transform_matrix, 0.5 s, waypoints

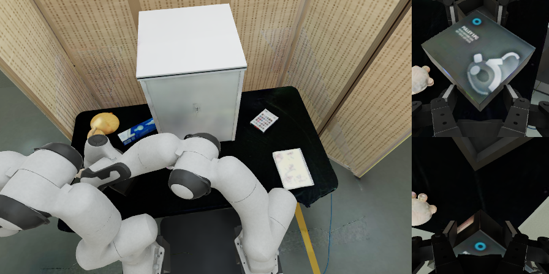R 297 460 127, -16 40 -90, -91 -42 -3, 56. L 244 567 133, 24 -53 -81, -92 -40 -1, 56. Camera -158 -39 1191, 52 -4 -85, -11 -99 -2
right matrix: 0.387 -0.909 -0.155 0.297 -0.817 -0.416 0.400 0.460 -0.429 -0.028 -0.903 0.127; gripper: 0.056
left matrix: 0.316 -0.917 0.244 0.244 -0.747 -0.399 -0.531 0.567 0.584 -0.015 -0.811 0.133; gripper: 0.056

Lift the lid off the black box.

right matrix: 0.423 -0.883 -0.203 0.286 -0.788 -0.469 0.400 0.518 -0.448 -0.009 -0.894 0.079
left matrix: 0.325 -0.912 0.249 0.244 -0.721 -0.409 -0.559 0.592 0.612 0.002 -0.791 0.076
